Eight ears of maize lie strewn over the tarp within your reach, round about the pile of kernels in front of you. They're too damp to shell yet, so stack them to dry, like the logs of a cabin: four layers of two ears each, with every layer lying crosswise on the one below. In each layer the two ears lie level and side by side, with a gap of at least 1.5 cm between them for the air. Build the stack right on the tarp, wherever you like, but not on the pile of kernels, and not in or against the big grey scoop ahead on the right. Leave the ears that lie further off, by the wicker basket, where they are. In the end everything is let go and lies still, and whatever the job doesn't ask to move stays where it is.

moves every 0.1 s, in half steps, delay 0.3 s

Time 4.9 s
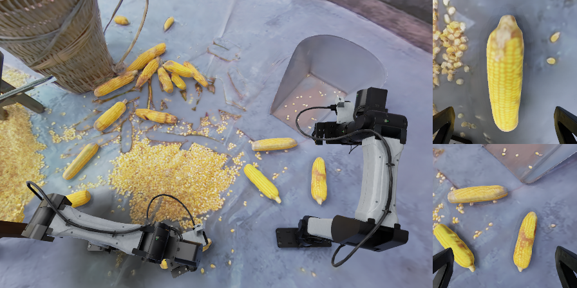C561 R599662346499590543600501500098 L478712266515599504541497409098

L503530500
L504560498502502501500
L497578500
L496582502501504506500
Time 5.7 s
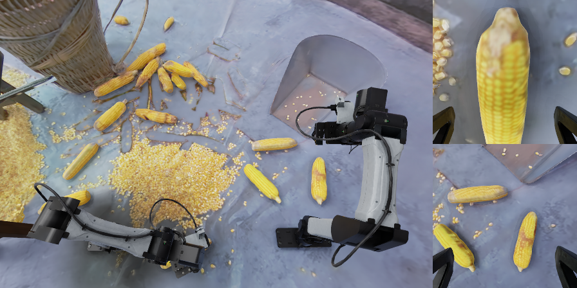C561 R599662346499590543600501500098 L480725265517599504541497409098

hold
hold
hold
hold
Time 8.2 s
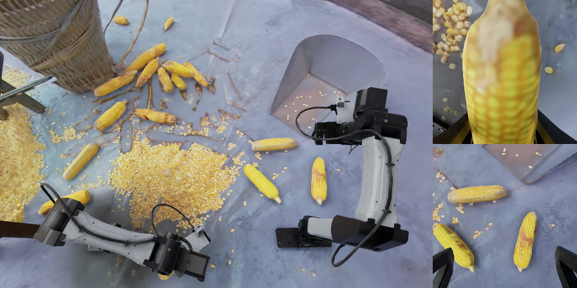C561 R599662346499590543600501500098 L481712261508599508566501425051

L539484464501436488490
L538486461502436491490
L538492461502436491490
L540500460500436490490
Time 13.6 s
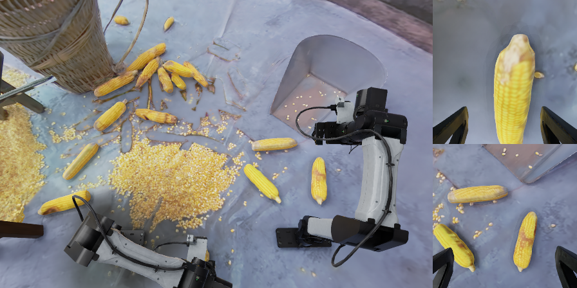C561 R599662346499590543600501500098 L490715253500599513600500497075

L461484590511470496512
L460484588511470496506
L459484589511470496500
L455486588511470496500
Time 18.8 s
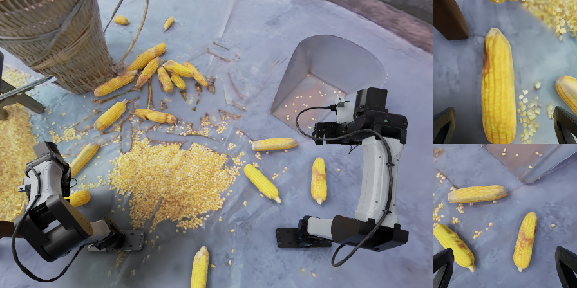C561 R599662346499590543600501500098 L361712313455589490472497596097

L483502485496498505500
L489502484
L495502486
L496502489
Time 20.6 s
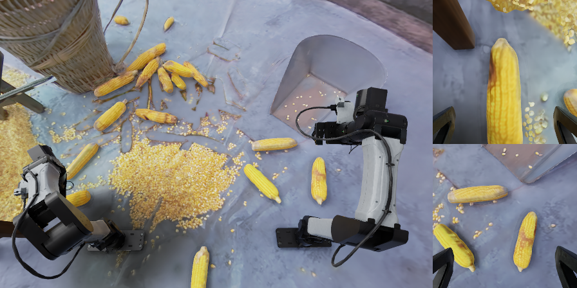C561 R599662346499590543600501500098 L357713310453587487470498595097

L505590494496500495500
L506578495496500495500
L508548493495500494500
L507522498496500495500
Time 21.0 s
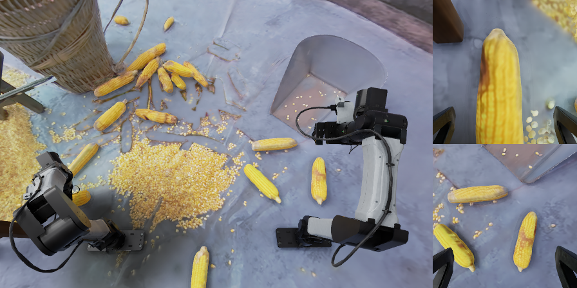C561 R599662346499590543600501500098 L356725311451587489469495595097

L502508501
L502506501
L502506501
L502506501
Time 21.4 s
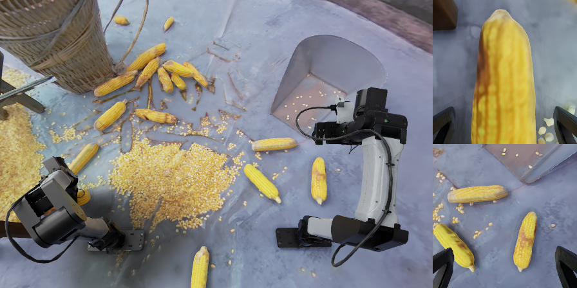C561 R599662346499590543600501500098 L357732310453587487469497595097

L502506501
L502504501
L500502503500502500460
L500502503500502500460
L502502501500500500460
L503502500498500499460
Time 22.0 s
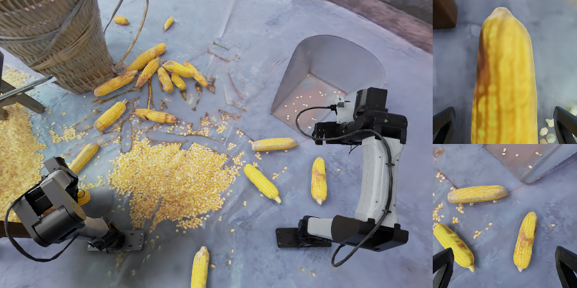C561 R599662346499590543600501500098 L357733310453587487469498595087

L502502501500500500460
L502502501500502500460
L503502500498500499460
R498504503500496500500 L503476500
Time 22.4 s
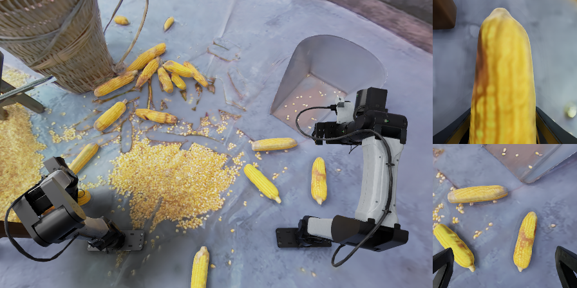C561 R599662346499590543600501500098 L357733310453587487469498595055

R495508506500492500500 L501450498
R491514508498490499500 L498420503502502501490
R490518510497486500500 L486392519510506510490
R490518510497484500500 L472372534517508517490
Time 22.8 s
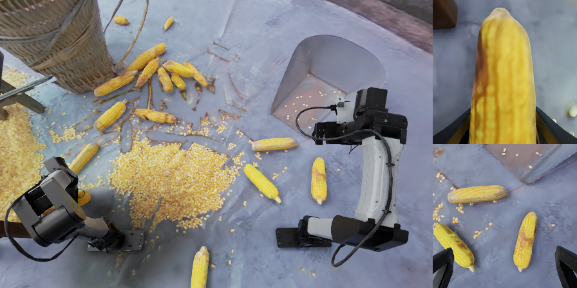C561 R599662347499590543600501500098 L358732309455588485469501595055

R485522514497480500500 L492380544515516516490
R481524516496476502500 L519398549512520514490
R478526516496474502500 L534414552511522513490
R478526516496474502500 L540432557513520512490
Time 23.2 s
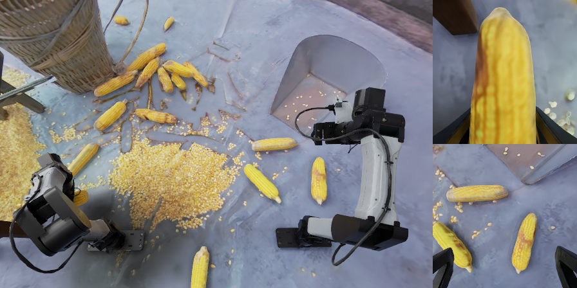C561 R599664348498590543600500504098 L360722307458589484471504596055

R477524515497472500500 L545444560515518513490
R475524517499472502500 L552452561515516513490
R474524515499472502500 L556454559515516513490
R475524514496472502500 L555454560517514515490
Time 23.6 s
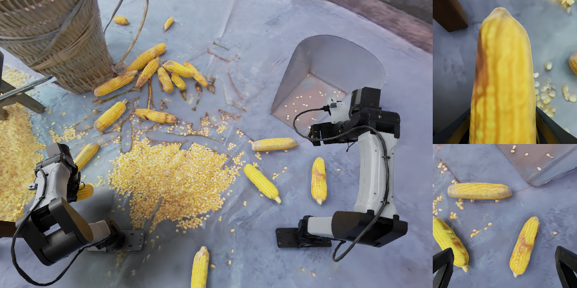C561 R598667350495591540599500513098 L369715314457590489486505599055

R475524514496472502500 L555456560518514513490
R477524515496472502500 L557458557518514513490
R475522514499470502500 L560464554516514512490
R475522514499470502500 L561466552514514511490
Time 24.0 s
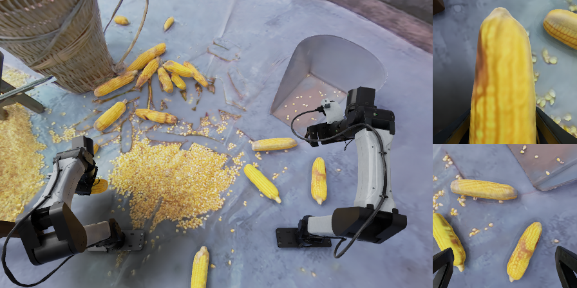C561 R596670352491592538597499524098 L382714321456590496501505600055

R475522514499470502500 L565466550516514509490
R475524514498472503500 L568466545516516509490
R475524514496472502500 L572466543515516506490
R475524514496472502500 L573468536515516506490
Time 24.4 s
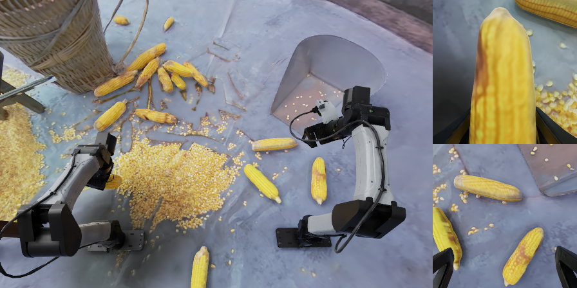C561 R595673354488592536594499534098 L394713327454589503514504599055

R475522514499472502500 L576468531516516505490
R476520512499472502500 L579468528516518505490
R476518512499472502500 L581468522515518503490
R476522512499470502500 L581470518516518502490
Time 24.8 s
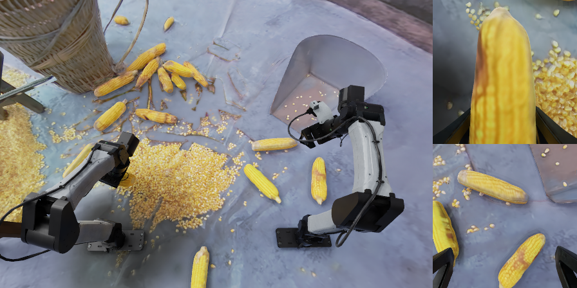C561 R593676356484593532590500544098 L408713331455589510528504596055

R475520514499470502500 L581470512516518502490
R475518514500470503500 L582472506514520501490
R475518514500472503500 L584472500516520499490
R477516515500472503500 L582472496516520499490
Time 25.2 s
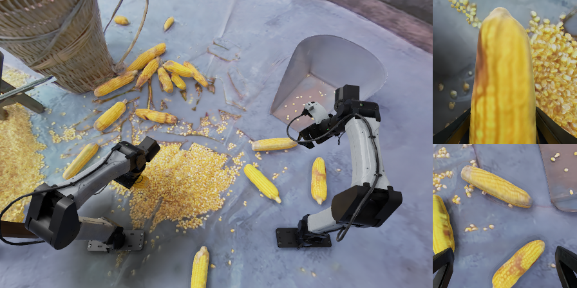C561 R592679358482594529584499554098 L422712331456588516541504591055

R475516514500472503500 L584472490514520498490
R477516515500472503500 L584472487512520497490
R475512517502472501500 L585474486514520495490
R477510518502472501500 L584476480512520494490
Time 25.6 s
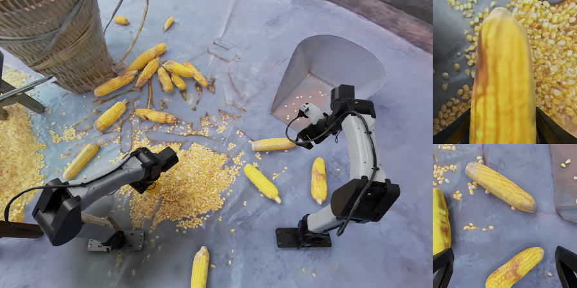C561 R590683359479595525577500564098 L437712327458587525556503583055

R476508519503472502500 L585476476512522494490
R477506521504472501500 L586476471509522494490
R476504519504472501500 L584476467509522494490
R476504519506472502500 L582478463508522493490
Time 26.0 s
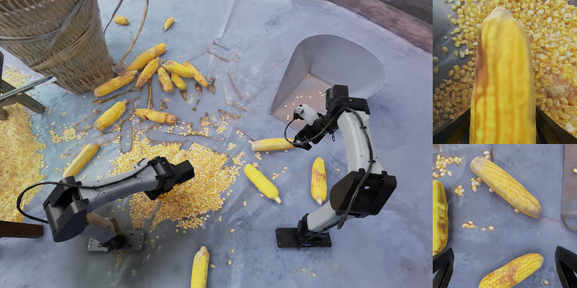C561 R588687361477595520569501572098 L450712321462587532568503574055

R477506521503472502500 L581478460509522492490
R477506521503472502500 L579478457506522492490
R476508519503472502500 L579478454506524492490
R475508517503472502500 L577478453506526492490
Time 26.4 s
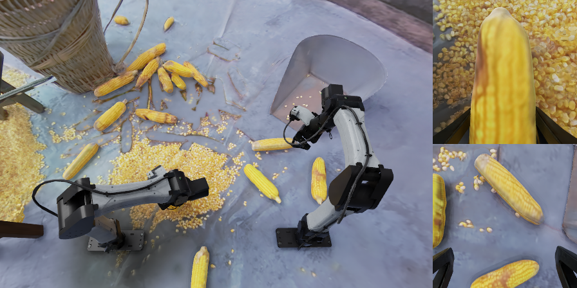C561 R587689362477596517562501579098 L460712315466586538577502564055

R475506517503472502500 L576478447506526492490
R477506518503472502500 L573478445505526494490
R475508517503472502500 L572478443503526492490
R475508517503472502500 L569478439503524492490
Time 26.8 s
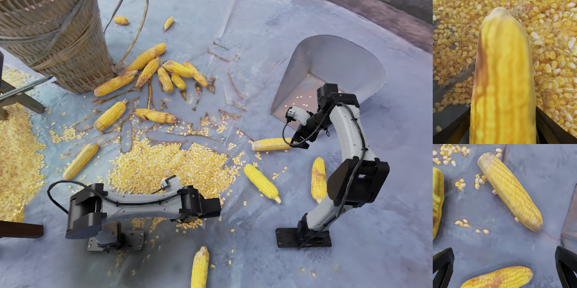C561 R585692365476596514553501585098 L472712306473586543586502551055

R475508517503472502500 L566478437503524492490
R477508518503474502500 L567478435503524492490
R477510518503474502500 L566478434503522492490
R477512518503472502500 L563478432503522492490
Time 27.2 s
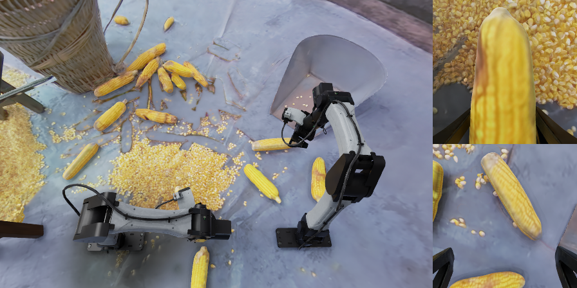C561 R584694367475596511543500590098 L482712295480586546593502536055

R477512518502472501500 L561478431502522491490
R477512518502472501500 L561478428502522491490
R477512518502474501500 L561478428502522491490
R478512516502474501500 L558478428502522491490
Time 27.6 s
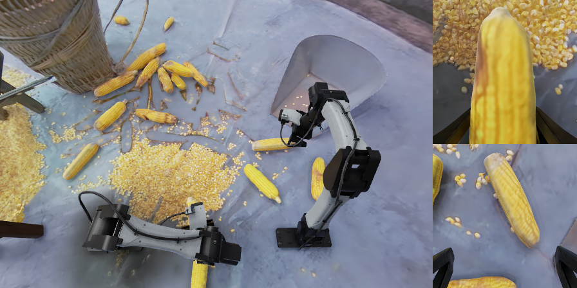C561 R582697369475596509532500595098 L491712284487586549597502523055

R478514516503474500500 L556478427502522491490
R478514516503472500500 L555478426502522491490
R480516517503472500500 L556478424500522493490
R483516517503474500500 L554478423502520494490
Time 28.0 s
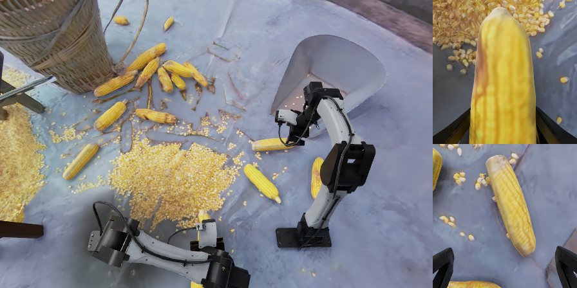C561 R580700371475597505521500598098 L500713270495586550600501509055

R484518515503474500500 L553480422502520494490
R483518517504474498500 L553482422500520493490
R483520520502474497500 L547500430500516493490
R484522518502474497500 L539514444500512493490
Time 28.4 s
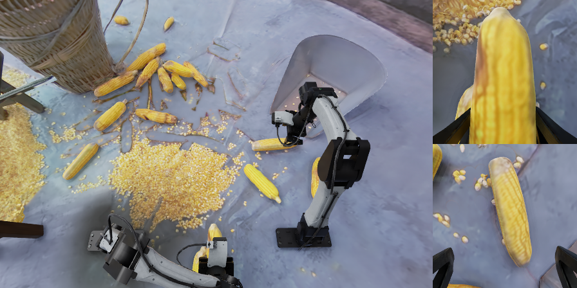C561 R578703373475597503511500599098 L507713259499586550600501499055

R487520515502476497500 L531520458502510494490
R489516512504480498500 L527514467500508493490
R489510512504486498500 L525508476500506490490
R491510513503490500500 L519502484500504490490
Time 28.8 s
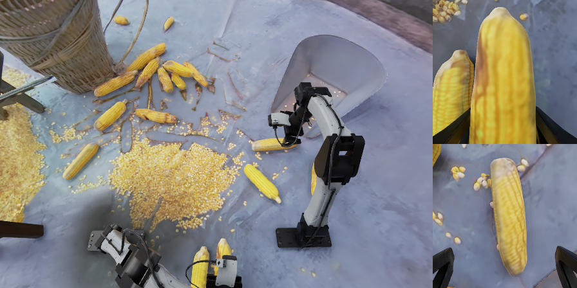C561 R576707375475597499499501600098 L512718248502586551600503491055

R489510512503492500500 L516502489500504490490
R491510513503494500500 L510504493502502494490
R490508510503494500500 L504506498
R491508508 L501506498
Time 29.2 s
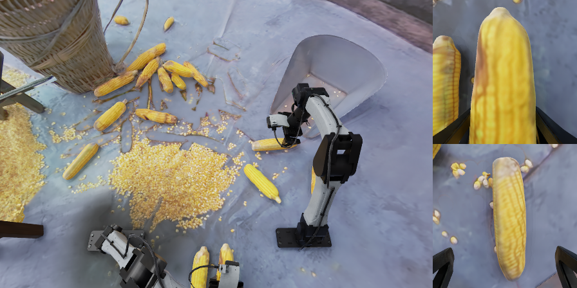C561 R576708375476597499495500600098 L515722245505587550599500490055

R491510508 L502508497
R490512507 L502508497
R490510507 L501504498
R491508506
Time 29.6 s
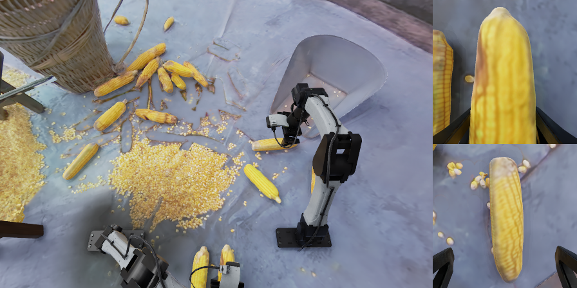C561 R576709376476597500495499600098 L515724245505587549599500490055

R492506504 L501494498
R492506504 L504492498
R492506504 L504492498
R492506504 L504490498
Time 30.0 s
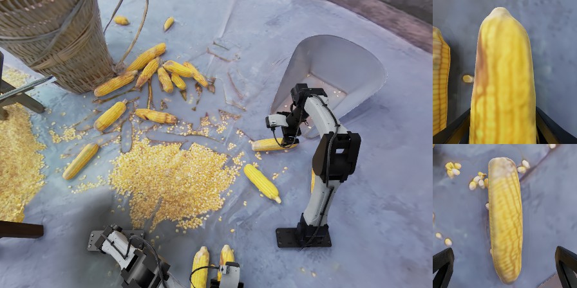C561 R575709376476597500494499600098 L515726245505587550599500490055

R495504504 L504492501
R499502504 L504492501
R499498504 L503492502
R499498504 L503494500
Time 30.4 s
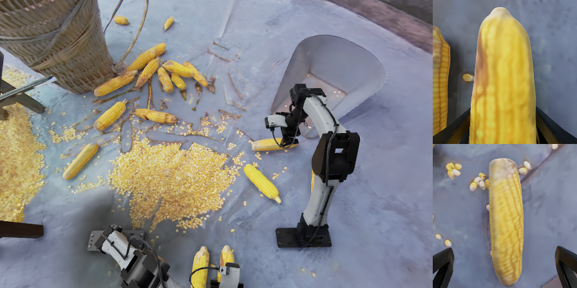C561 R575710376476597499493500600098 L515726244506586550599500489055

R500498503 L503494500
R500498503 L503494500
L501496498
L501496498
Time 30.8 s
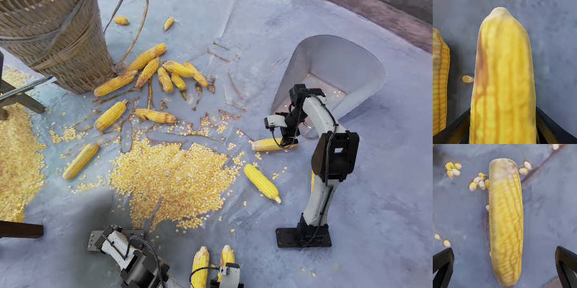C561 R574711376476597499493499600098 L515726244507586551599499489055

L501496498
L501496498
L501496498
L501496498
L501496498
L501496498
R499528502 L503508500
R499558502 L503522500498500496490
R497584490493500500500 L502532501
R498600476487498501500 L492528507
R497602478488498499500 L486518509
R498584476490500500500 L490510507
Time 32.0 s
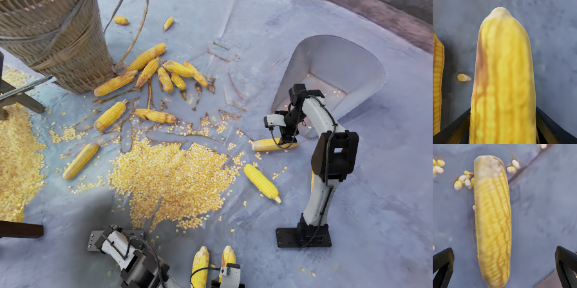C561 R574714380476597504492494600098 L517727244509586550599496489055

R499552474490500500500 L492510507
R499526474490500500500 L491510506
R500514480493500500500 L491510506
R499514482493500500500 L494506505
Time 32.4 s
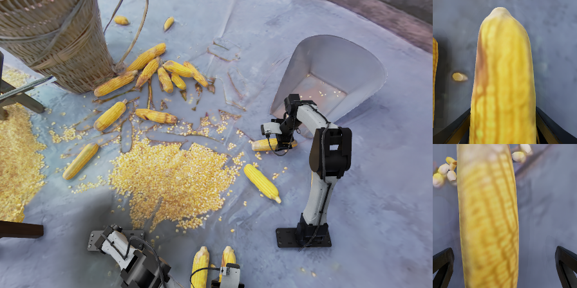C561 R574728380476597503492495600098 L517729244509586550599496489055

R499514482493500500500 L498500503
R499512482493500500500
R500512483493500500500
R501508488
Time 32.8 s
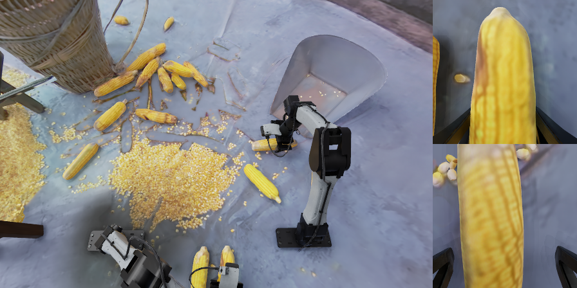C561 R574729379476597502492496600098 L515730244508586550599498489055

R500506493497500500460 L499498502500500500516
R500504497500500500460 L499498502500500500516
R500500497500500500460 L499498502500500500514
R500498500500500500460
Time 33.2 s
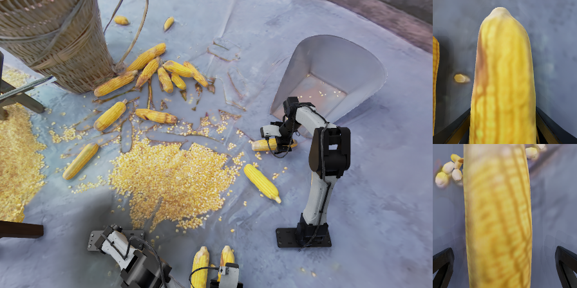C561 R574730378476597500492498600088 L515730244508586550599498489056

R500496500500500500460
R500496503502500501460
R500498503502500501460
R500480503 L497476498
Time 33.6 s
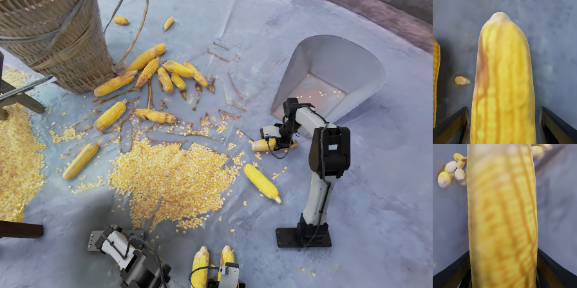C561 R574730377476597499491499600053 L516730245509585551599497488070

R499462502 L497450498
R499430504 L496416502
R497400518509500502490 L502390501493502492500
R492386521516502502490 L487406521493504492506
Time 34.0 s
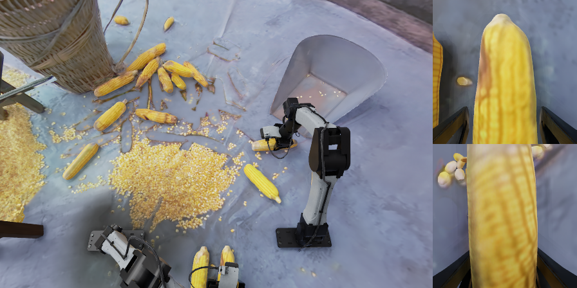C561 R574730375476597496491502600053 L514728246506585553599501488070

R487386511519502501490 L473434540495506494506
R483384500519504501490 L458464556499506502500
R477398488520504503490 L452490569502506507512
R472416477520506503490 L451502573504506508512
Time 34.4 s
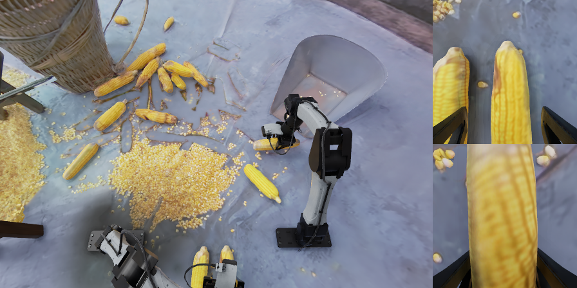C561 R574723374477597492491507599053 L512714247510586551599496487074

R470434460516506502490 L449504572504508508506
R468454449512508501490 L449500572504510508511
R468464449510508503490 L449498572502510507511
R469466447509508502490 L451500573505510506505
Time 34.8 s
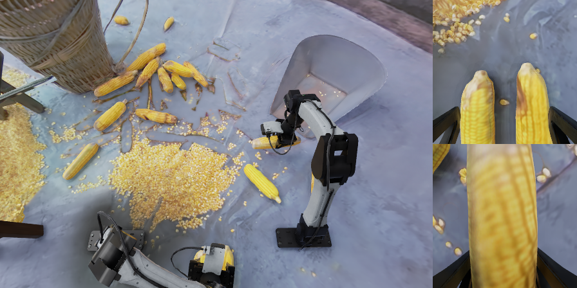C561 R570712368478597495491503600053 L502711259510586550599497486087

R470466446509510502490 L451502573505510506500
R469468447510510503490 L449502572506512509500
R471468449510510503490 L449502572506512509500
R471470449510510503490 L451502573506512509500
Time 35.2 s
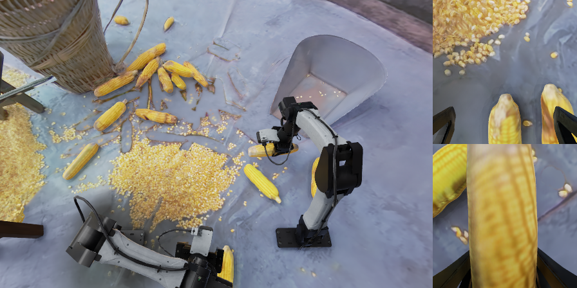C561 R565712359479598495491503600053 L494710269511587549599497484097

R470472450510510503490 L451502573506512509500
R469472447510510503490 L449504572506512509500
R468474449509510504490 L449504572506514509500
R471474449509512504490 L448504571506514512500
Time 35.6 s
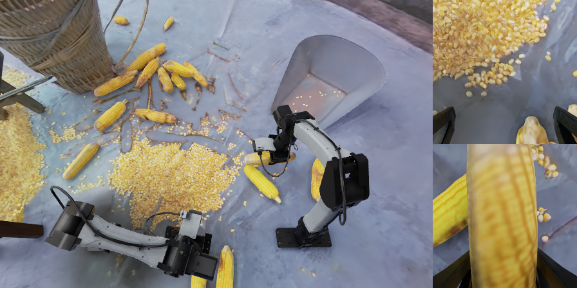C561 R560711348480598497493502600053 L484709283512587549598498481097

R470476450508512503490 L448504571505514514500
R471476449508512503490 L448504571505516514500
R468478449508512503490 L448506571505516514500
R470480450509512504490 L449506566504518515500
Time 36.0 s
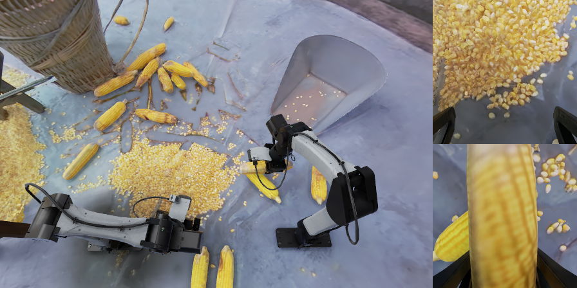C561 R556710339480598498493501600053 L476709293513586549598498479097

R470480450509514504490 L448508564501518516500
R470480450506514505490 L449510562499520514500
R470482450506514505490 L451512560499520514500
R470482450506514505490 L449512559498522516500
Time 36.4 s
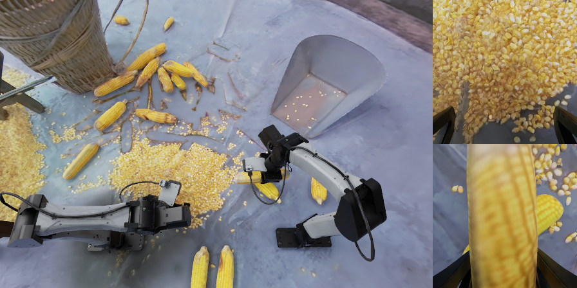C561 R550710329481598499494500600053 L467708306513585551597499477097

R470482450506514505490 L450514558497522518500
R471482451506516505490 L453514557495524516500
R470484453506516505490 L456514557495524514500
R471484451506516505490 L457514555493526512500
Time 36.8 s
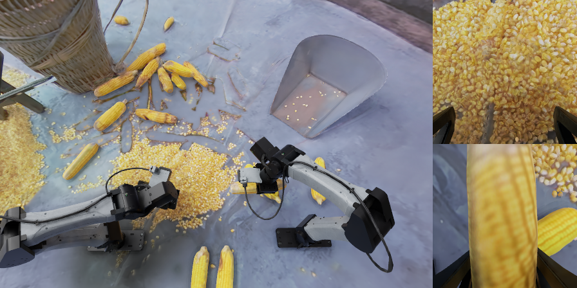C561 R545710317483598500495499600053 L456708319513584553597501475097

R470484453508516506490 L460514555493526512500
R470484453507518508490 L461514556493528510500
R470484453507518508490 L461516556493528510500
R470484453505518506490 L464520556491528508500
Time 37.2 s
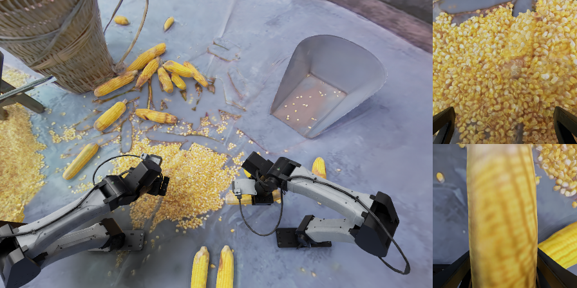C561 R541710309484599501496498600053 L448707330512584554596504473097

R467484453505518506490 L467518558491528508500
R467484453505518506490 L468510563494526505500
R466484455504518508490 L471500570496526502500
R463484456504518508490 L472488579501524498500
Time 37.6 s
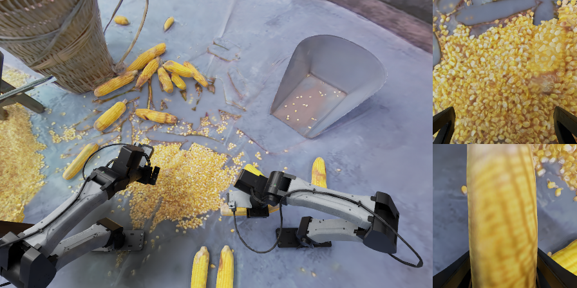C561 R536710298485599503497497600053 L438709340511584553595507469097

R460484456504518508490 L472486581504524498500
R458480456506518509490 L471488580501524498500
R452476457506518512490 L470490582501522498500
R446470455505518514490 L469490586504522498500
